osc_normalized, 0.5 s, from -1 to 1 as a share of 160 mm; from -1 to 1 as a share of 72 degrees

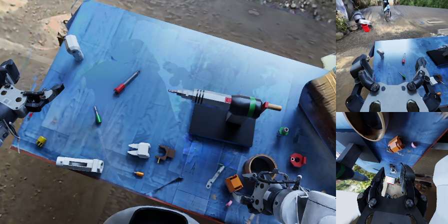R 299 -207 119, 25 38 -89, -97 15 -21, 43. L 459 336 274, 94 -25 -24, -25 -97 2, 120. Camera 232 -15 857, 30 5 -95, 17 -98 0

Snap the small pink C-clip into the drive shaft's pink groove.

[-0.332, -0.076, -0.336, 0.113, 0.115, -0.281, 0.31, -0.007, 0.048, 0.015, 0.015, -0.001, -0.005, -1.00]
